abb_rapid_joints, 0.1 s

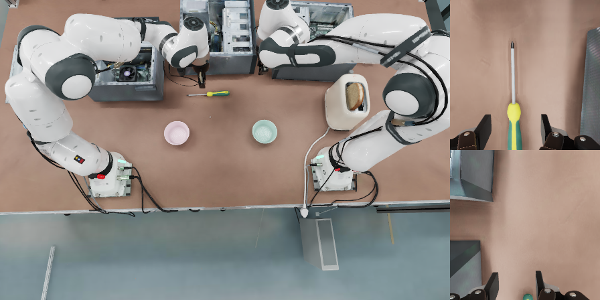R joints 43 0 -2 -130 0 130 131, 385 -181 204, 0 -1 -100, -100 -2 0, 44. L joints -35 21 -16 -118 5 137 -143, 383 80 110, -3 0 -100, 100 1 -3, 57. Camera -237 2 1144, 26 -2 -97, -3 -100 1
T_ROB_R: MoveAbsJ [43.4,-0.4,-1.6,-129.9,-0.2,129.6,131.2], vmax, fine, tool0;
T_ROB_R: g_MoveTo 43.8;
T_ROB_L: MoveAbsJ [-34.9,20.8,-15.5,-117.6,5.3,136.5,-143.2], vmax, fine, tool0;
T_ROB_L: g_MoveTo 56.6;

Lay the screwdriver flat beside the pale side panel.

T_ROB_R: MoveAbsJ [42.0,-7.9,-3.1,-134.4,-0.6,126.5,128.8], vmax, fine, tool0;
T_ROB_R: g_MoveTo 43.9;
T_ROB_L: MoveAbsJ [-38.1,24.9,-14.7,-114.5,8.2,138.4,-147.9], vmax, fine, tool0;
T_ROB_L: g_MoveTo 55.7;
